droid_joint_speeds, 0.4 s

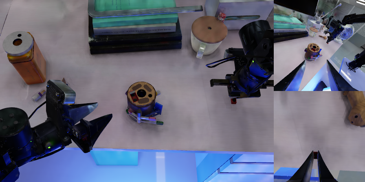R joints 9 102 73 -55 -3 7, 333 -250 48, 7 4 -100, 1 -100 -4, 11. L joints -29 55 20 19 20 -17, 239 86 158, 57 -78 -27, -65 -63 42, 49. Camera 6 3 682, 48 1 -88, 0 -100 -1

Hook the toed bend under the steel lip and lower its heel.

[0.37, -0.96, -0.72, 0.86, -0.35, 1.21, 0.95, -0.12, 0.19, 0.26, 0.14, 0.06, -1.51, 0.59]
